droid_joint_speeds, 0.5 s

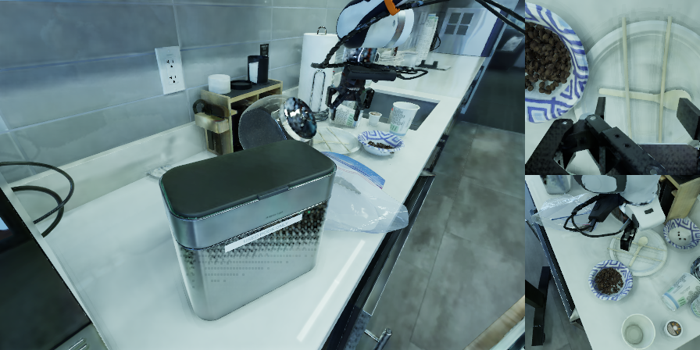R joints 12 27 -18 -97 12 124 14, 670 -41 107, 1 3 -100, 42 91 3, 74. Camera 86 570 405, 74 -39 -55, -46 -89 2

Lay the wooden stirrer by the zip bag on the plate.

[-0.07, 0.14, 0.01, 0.39, 0.01, -0.26, 0.00, 0.00]
